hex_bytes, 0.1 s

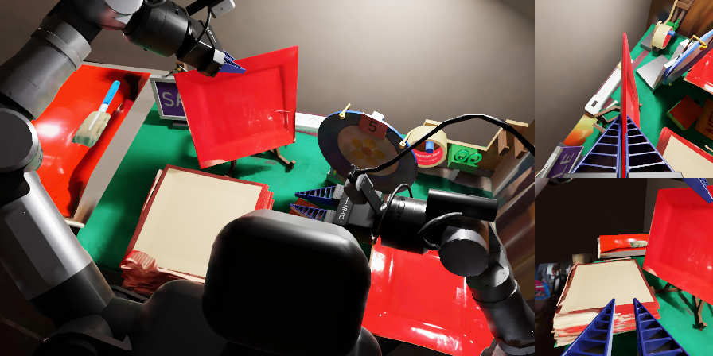R 55 640 385, -91 17 37, 37 0 93, 25. L -52 538 629, 72 65 26, 35 -2 -93, 7. Camera 843, 0 83 56, 100 0 0

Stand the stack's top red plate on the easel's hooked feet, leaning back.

800800800800800800C367E880883A80180B82FFFF
